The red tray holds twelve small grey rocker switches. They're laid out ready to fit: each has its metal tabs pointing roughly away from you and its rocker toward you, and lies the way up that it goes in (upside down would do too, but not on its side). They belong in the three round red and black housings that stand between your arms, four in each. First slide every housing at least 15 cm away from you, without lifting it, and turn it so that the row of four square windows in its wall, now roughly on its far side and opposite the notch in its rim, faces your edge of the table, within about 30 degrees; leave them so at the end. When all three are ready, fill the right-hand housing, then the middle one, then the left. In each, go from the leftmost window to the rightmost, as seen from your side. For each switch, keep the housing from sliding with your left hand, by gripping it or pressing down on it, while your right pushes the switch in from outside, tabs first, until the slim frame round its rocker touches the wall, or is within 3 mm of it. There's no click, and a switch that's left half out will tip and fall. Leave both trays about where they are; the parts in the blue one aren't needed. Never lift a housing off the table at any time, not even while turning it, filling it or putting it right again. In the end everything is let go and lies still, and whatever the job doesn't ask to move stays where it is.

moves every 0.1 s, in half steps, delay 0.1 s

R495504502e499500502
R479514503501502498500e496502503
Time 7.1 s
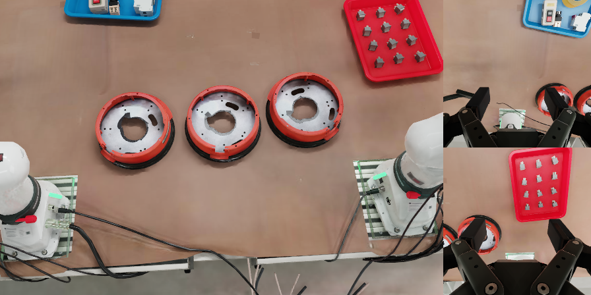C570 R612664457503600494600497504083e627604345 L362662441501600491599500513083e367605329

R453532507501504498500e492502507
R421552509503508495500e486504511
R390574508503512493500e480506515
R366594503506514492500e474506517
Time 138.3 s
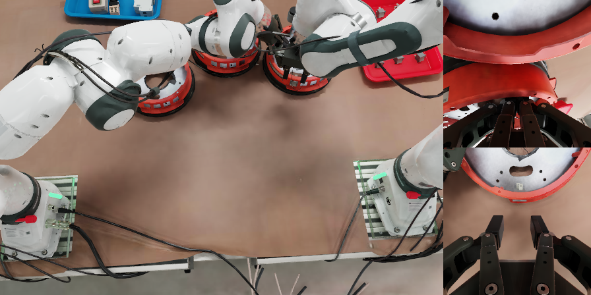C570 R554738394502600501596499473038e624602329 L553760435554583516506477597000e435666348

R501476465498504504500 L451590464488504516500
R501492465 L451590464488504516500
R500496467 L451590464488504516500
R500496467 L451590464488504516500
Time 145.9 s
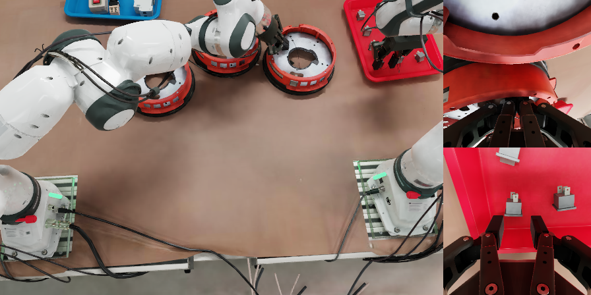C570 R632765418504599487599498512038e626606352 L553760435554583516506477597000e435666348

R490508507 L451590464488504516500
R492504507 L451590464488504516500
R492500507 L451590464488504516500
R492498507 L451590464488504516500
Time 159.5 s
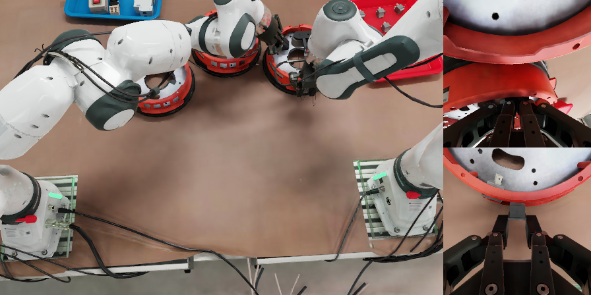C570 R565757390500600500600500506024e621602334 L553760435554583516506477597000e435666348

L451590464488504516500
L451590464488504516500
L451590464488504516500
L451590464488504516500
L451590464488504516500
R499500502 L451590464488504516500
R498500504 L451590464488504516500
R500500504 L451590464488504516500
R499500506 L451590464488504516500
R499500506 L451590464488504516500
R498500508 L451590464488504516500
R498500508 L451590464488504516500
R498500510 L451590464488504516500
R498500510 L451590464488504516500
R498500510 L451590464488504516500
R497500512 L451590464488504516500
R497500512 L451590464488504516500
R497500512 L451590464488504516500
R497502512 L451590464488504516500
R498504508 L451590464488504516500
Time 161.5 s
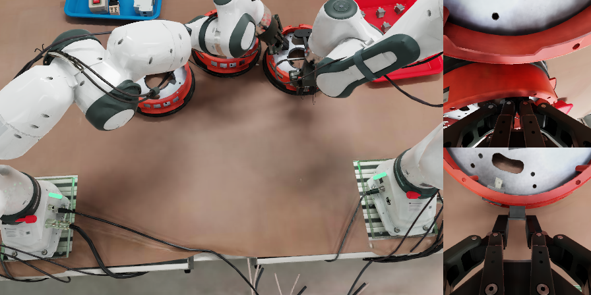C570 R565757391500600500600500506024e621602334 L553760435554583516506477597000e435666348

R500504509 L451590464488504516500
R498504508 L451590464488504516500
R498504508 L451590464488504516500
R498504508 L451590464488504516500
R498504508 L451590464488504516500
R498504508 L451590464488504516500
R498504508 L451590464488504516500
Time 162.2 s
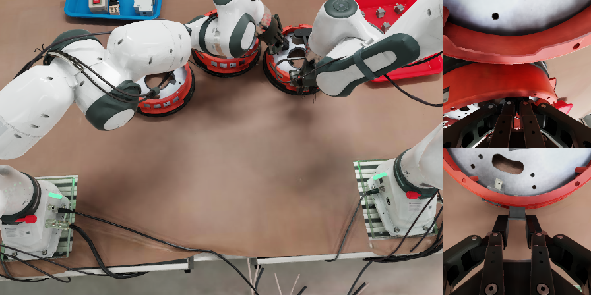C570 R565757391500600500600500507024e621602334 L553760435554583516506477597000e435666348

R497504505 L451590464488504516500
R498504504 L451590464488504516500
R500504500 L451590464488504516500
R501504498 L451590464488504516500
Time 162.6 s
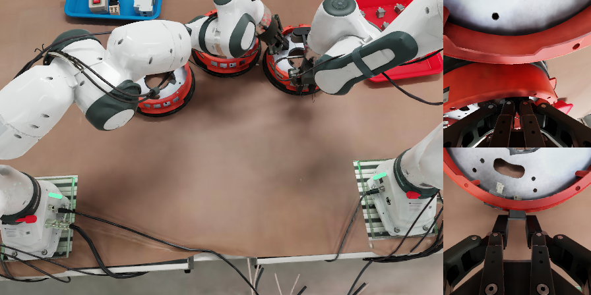C570 R564757392500600500600500506024e620603335 L553760435554583516506477597000e435666348

R502504496 L451590464488504516500
R502504496 L451590464488504516500
R502504496 L451590464488504516500
R502502496 L451590464488504516500
L451590464488504516500
R499500502 L451590464488504516500
R500500504 L451590464488504516500
R499500506 L451590464488504516500
R499500511 L451590464488504516500
R499500513 L451590464488504516500
R499500513 L451590464488504516500
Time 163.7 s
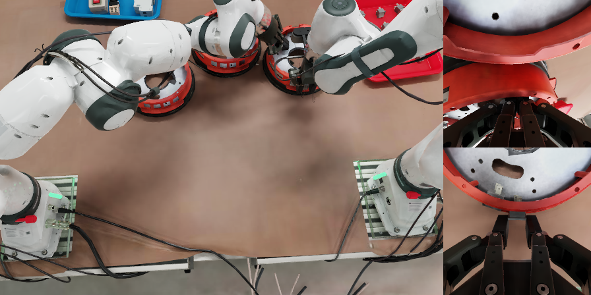C570 R565757393501600500600499507024e620603336 L553760435554583516506477597000e435666348

R499500513 L451590464488504516500
R499500513 L451590464488504516500
R499500513 L451590464488504516500
R499500513 L451590464488504516500
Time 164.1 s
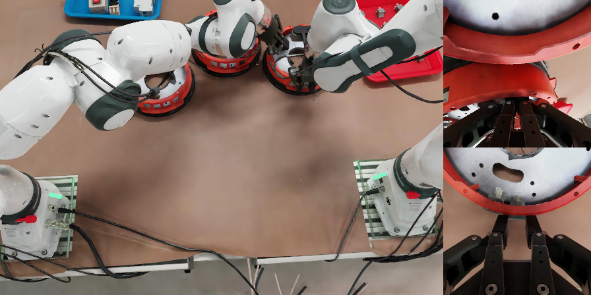C570 R565757394500600500600500507024e620603336 L553760435554583516506477597000e435666348

R499500511 L451590464488504516500
R498500508 L451590464488504516500
R499500506 L451590464488504516500
R499500506 L451590464488504516500
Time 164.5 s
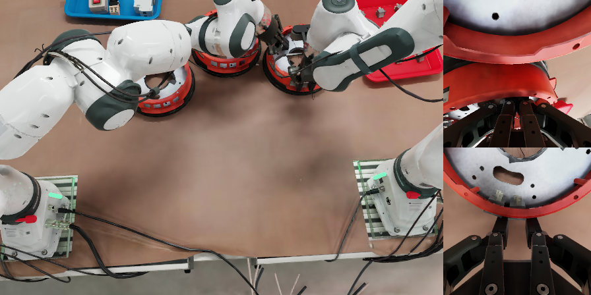C570 R564757395501600500600499507024e619603337 L553760435554583516506477597000e435666348

R499498506 L451590464488504516500
R499498506 L451590464488504516500
R499498506 L451590464488504516500
R499498506 L451590464488504516500
R499498506 L451590464488504516500
R500500500 L451590464488504516500
L451590464488504516500
L451590464488504516500
L451590464488504516500
R500502500 L451590464488504516500
R500504500 L451590464488504516500
R500504500 L451590464488504516500
R500504500 L451590464488504516500
R500504500499500502514 L451590464488504516500
R501504498499500502507 L451590464488504516500
R501504498499500502518 L451590464488504516500
R499504497500500500512 L451590464488504516500
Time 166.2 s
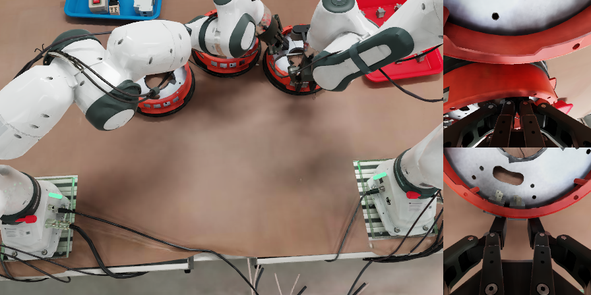C570 R565757395501600500600499507033e619603337 L553760435554583516506477597000e435666348

R497502496502500501509 L451590464488504516500
R495500496 L451590464488504516500
R495500496 L451590464488504516500
R495500496 L451590464488504516500
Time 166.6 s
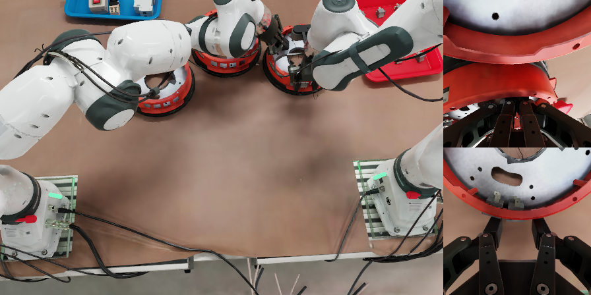C570 R565758395501600500600499507042e619603337 L553760435554583516506477597000e435666348

R498500495 L451590464488504516500
R500500496 L451590464488504516500
R502500496 L451590464488504516500
R503500495 L451590464488504516500
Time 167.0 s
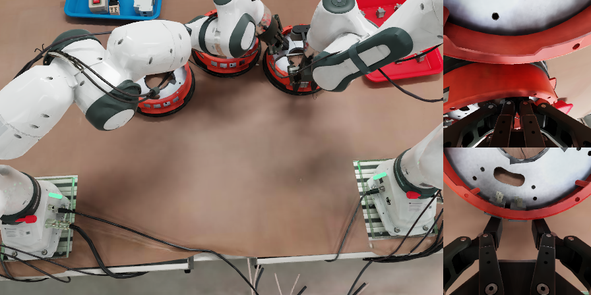C570 R564758395500600500600500507042e619603337 L553760435554583516506477597000e435666348

R503500495 L451590464488504516500
R502500486498502499500 L451590464488504516500
R502500477498504499500 L451590464488504516500
R502498468498510499500 L451590464488504516500
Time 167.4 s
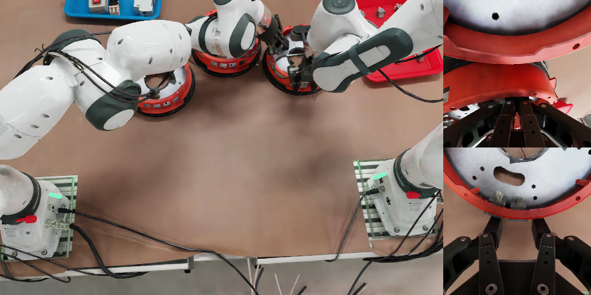C570 R564758394500600500600500507042e619603337 L553760435554583516506477597000e435666348

R500496462500514500500 L451590464488504516500
R499492469500512500500 L451590464488504516500
R501490478500508500500 L451590464488504516500
R504486486 L451590464488504516500
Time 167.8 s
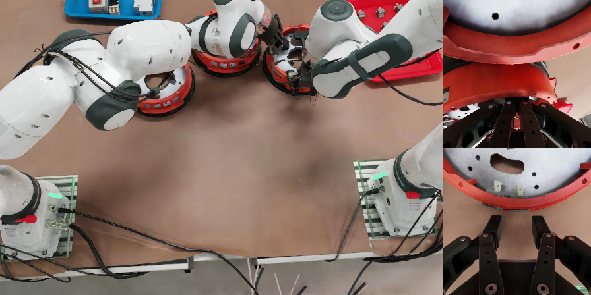C570 R564760390501600500600499501042e618603337 L553760435554583516506477597000e435666348

R505484494 L451590464488504516500
R505484494 L451590464488504516500
R505484494501500503460 L451590464488504516500
R505486494501500503460 L451590464488504516500
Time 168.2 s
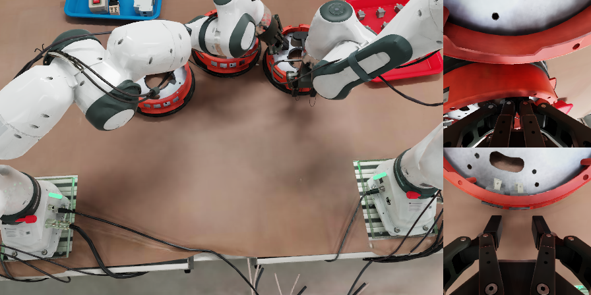C570 R564759390501600500600499500041e619603336 L553760435554583516506477597000e435666348

R505488494500500500460 L451590464488504516500
R504492495500500500475 L451590464488504516500
R504496497498500499489 L451590464488504516500
L451590464488504516500
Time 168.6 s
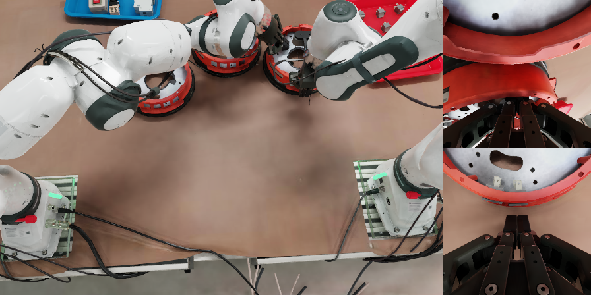C570 R564757390500600501600500500001e621602334 L553760435554583516506477597000e435666348

L451590464488504516500
L451590464488504516500
L451590464488504516500
L451590464488504516500
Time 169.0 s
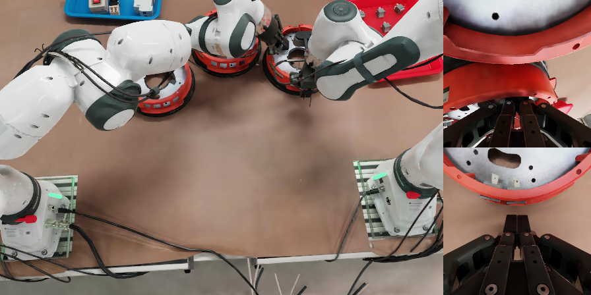C570 R565757389500600500600500500000e621602334 L553760435554583516506477597000e435666348

R498502504 L451590464488504516500
R496502503 L451590464488504516500
R498502510 L451590464488504516500
R497502516 L451590464488504516500
R497502521 L451590464488504516500
R498504523 L451590464488504516500
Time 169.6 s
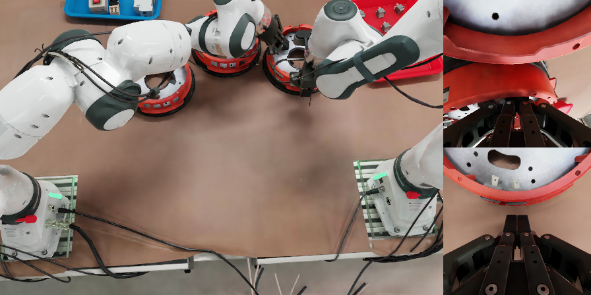C570 R565757390500600500600500499000e621602334 L553760435554583516506477597000e435666348

R500506520 L451590464488504516500
R500508520 L451590464488504516500
R500512520 L451590464488504516500
R499512517 L451590464488504516500
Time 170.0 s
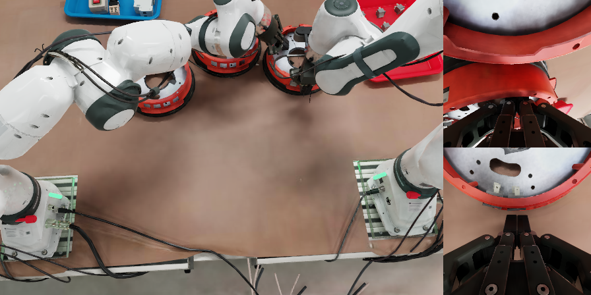C570 R564756392500600500600500499000e621602334 L553760435554583516506477597000e435666348

R499514517 L451590464488504516500
R499516515 L451590464488504516500
R500516513 L451590464488504516500
R499516511 L451590464488504516500
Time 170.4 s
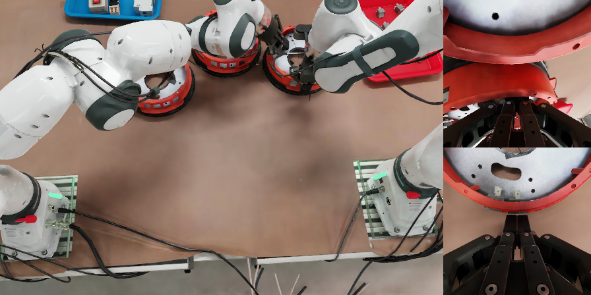C570 R564756393500600500600500499000e621602335 L553760435554583516506477597000e435666348

R500516509 L451590464488504516500
R501516507 L451590464488504516500
R499514506 L451590464488504516500
R497510505 L451590464488504516500
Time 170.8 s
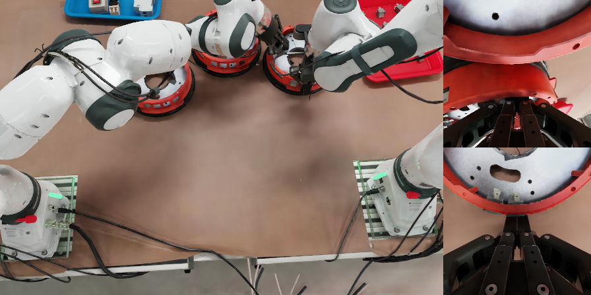C570 R565757394500600500600500500000e620603336 L553760435554583516506477597000e435666348

R496506503 L451590464488504516500
R496502503 L451590464488504516500
R496500505 L451590464488504516500
R496500505 L451590464488504516500
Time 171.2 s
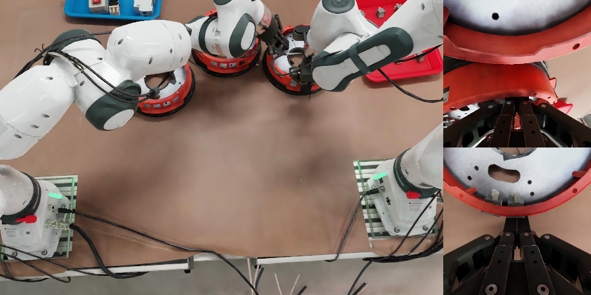C570 R565758394501600499600499500000e619603337 L553760435554583516506477597000e435666348

R496498494 L451590464488504516500
R496496480 L451590464488504516500
R496474476504500502514 L451590464488504516500
R498452471502500501509 L451590464488504516500
R500410467502502501527 L451590464488504516500
R505372465502502501515 L451590464488504516500
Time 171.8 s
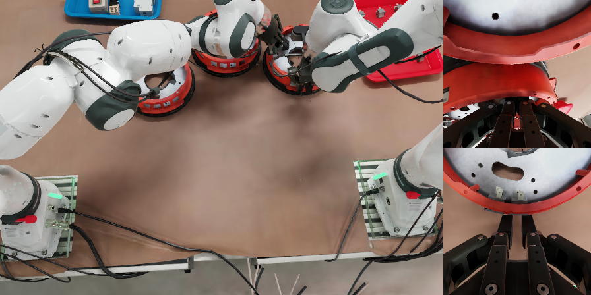C570 R564756393501600499600499502010e622602334 L553760435554583516506477597000e435666348

R507360466504504502528 L451590464488504516500
R509366467504504502515 L451590464488504516500
R511406468504504502510 L451590464488504516500
R512446470 L451590464488504516500
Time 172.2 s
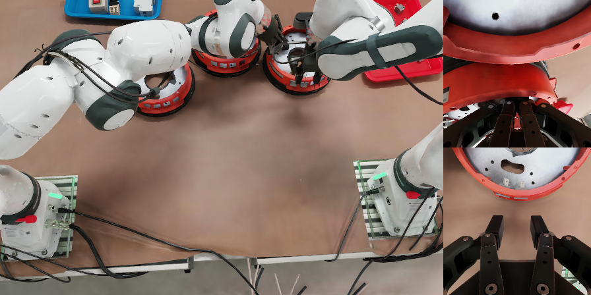C570 R563738391500600499600500502038e631601325 L553760435554583516506477597000e435666348

R512476475 L451590464488504516500
R514494476 L451590464488504516500
R514498476 L451590464488504516500
R512496479 L451590464488504516500
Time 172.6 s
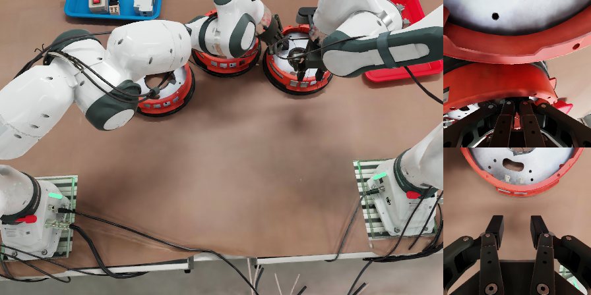C570 R563736390500600499600500501038e635601321 L553760435554583516506477597000e435666348

R509492486 L451590464488504516500
R508488493 L451590464488504516500
R505490498 L451590464488504516500
R504494502 L451590464488504516500
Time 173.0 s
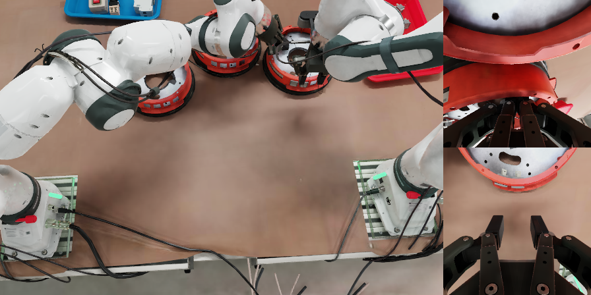C570 R564735388500600500600500500038e636601319 L553760435554583516506477597000e435666348

L451590464488504516500
R500502504 L451590464488504516500
R500504504 L451590464488504516500
R500504504 L451590464488504516500
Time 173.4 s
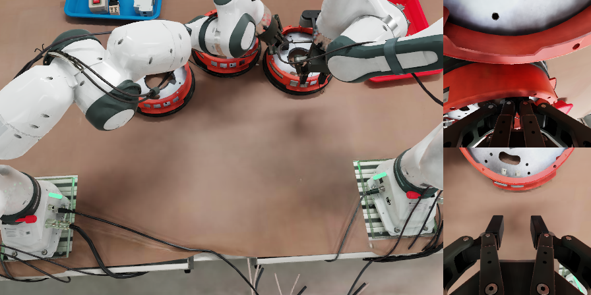C570 R565735388500600500600500500038e637602318 L553760435554583516506477597000e435666348

R500504504 L451590464488504516500
R500504504 L451590464488504516500
R500504504 L451590464488504516500
R498504504 L451590464488504516500
R498504504 L451590464488504516500
R498504504 L451590464488504516500
R498504504 L451590464488504516500
R498504504 L451590464488504516500
R496502503 L451590464488504516500
R496502503 L451590464488504516500
R496500505 L451590464488504516500
R496498505 L451590464488504516500
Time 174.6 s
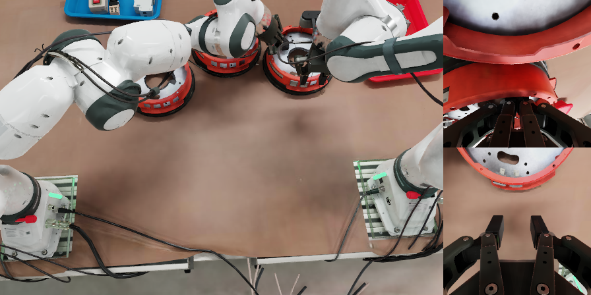C570 R565736387501600500600499500038e637601318 L553760435554583516506477597000e435666348

R497498505 L451590464488504516500
L451590464488504516500
L451590464488504516500
L451590464488504516500
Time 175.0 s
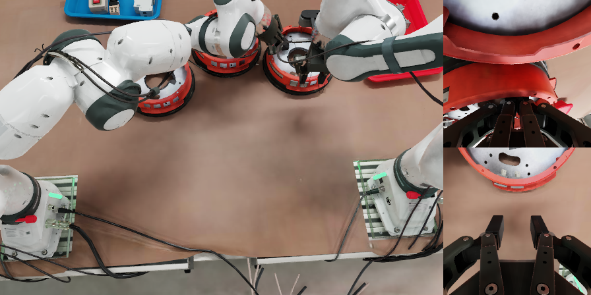C570 R564735388500600500600500500038e636601319 L553760435554583516506477597000e435666348

L451590464488504516500
R505502509e498500504 L451590464488504516500
R518508533496502503500e487498518 L451590464488504516500
R538518569492504503500e474498541 L451590464488504516500
R567530611487506505500e459498569 L451590464488504516500
R599544646484508506500e446502596 L451590464488504516500
R634560667482510505500e439508620 L451590464488504516500
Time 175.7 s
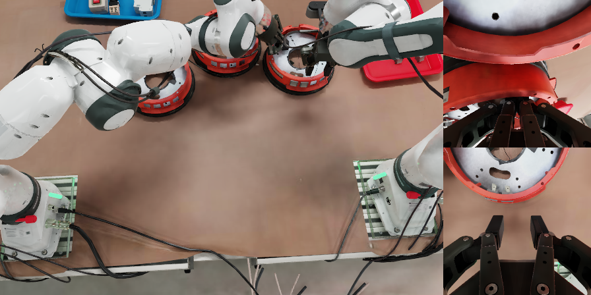C570 R574737400499600496600501498038e633602325 L553760435554583516506477597000e435666348

R667572671485512504500e442516634 L451590464488504516500
R694578662488512503500e449524637 L451590464488504516500
R706576641491512500500e460530632 L451590464488504516500
R701566614493510497500e472534615 L451590464488504516500
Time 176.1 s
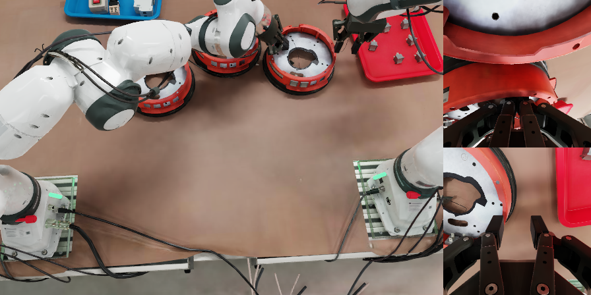C570 R604747425498599489600502492038e627604341 L553760435554583516506477597000e435666348

R668552584495508497500e481532593 L451590464488504516500
R613534555498506499500e487524565 L451590464488504516500
R553518529e493514534 L451590464488504516500
R507506514 L451590464488504516500
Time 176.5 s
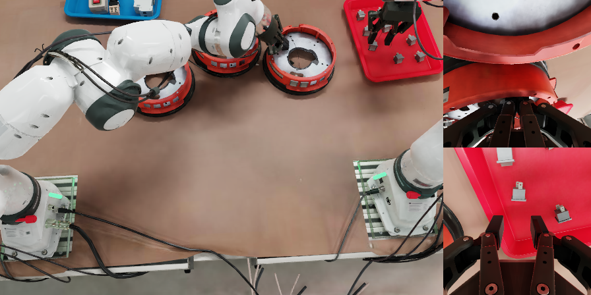C570 R629755435500599486599498489038e625607354 L553760435554583516506477597000e435666348

R484498506 L451590464488504516500
R481494502 L451590464488504516500
R484494501 L451590464488504516500
R487494500 L451590464488504516500
